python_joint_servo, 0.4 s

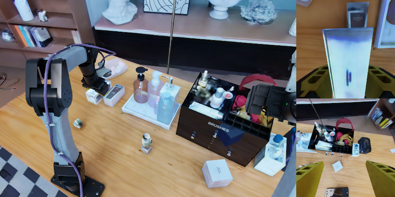R joints -12 73 110 -84 -6 -12, 260 -272 391, 70 -5 -71, 0 -100 7, 93. L joints 21 108 89 -63 3 25, 363 362 105, 15 -1 -99, -8 -100 0, 50. Camera -110 -101 705, 63 27 -72, 40 -92 0
right.servo_j([-0.216, 1.265, 1.922, -1.458, -0.102, -0.213])
right.gripper.move(0.093)
left.servo_j([0.370, 1.888, 1.556, -1.101, 0.060, 0.444])
left.gripper.move(0.050)

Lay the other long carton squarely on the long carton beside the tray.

left.servo_j([0.285, 1.959, 1.636, -1.052, 0.048, 0.305])
left.gripper.move(0.009)
